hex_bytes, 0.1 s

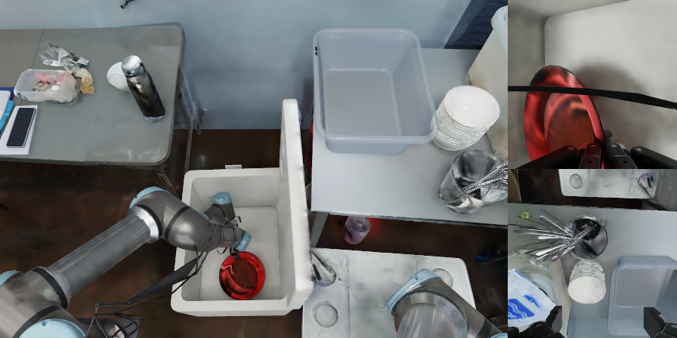R 474 510 349, 4 87 48, -100 1 5, 88. L -151 1618 405, 15 80 -59, -4 60 80, 4. Camera 1728, -4 89 46, 100 5 0

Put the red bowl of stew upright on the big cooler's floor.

80080080080080080000080180A80D800800800FFF
